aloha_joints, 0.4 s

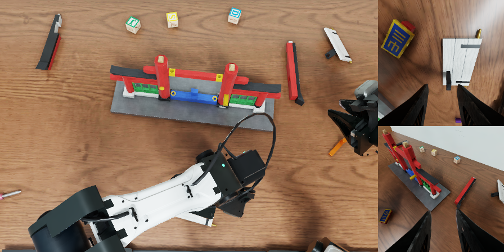R joints -32 73 53 -42 -57 -57, 307 -277 219, 67 56 -49, 64 -77 1, 34. L joints -63 100 66 -59 -6 45, 156 5 69, 8 11 -99, -96 29 -4, 41. Camera 31 37 885, 33 -1 -94, 1 -100 1
[-1.096, 1.745, 1.156, -1.029, -0.110, 0.786, 0.45, -0.560, 1.272, 0.933, -0.730, -0.995, -0.989, 0.37]

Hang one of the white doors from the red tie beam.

[-1.120, 1.802, 1.224, -1.129, -0.149, 0.738, 0.45, -0.560, 1.272, 0.933, -0.730, -0.995, -0.989, 0.38]
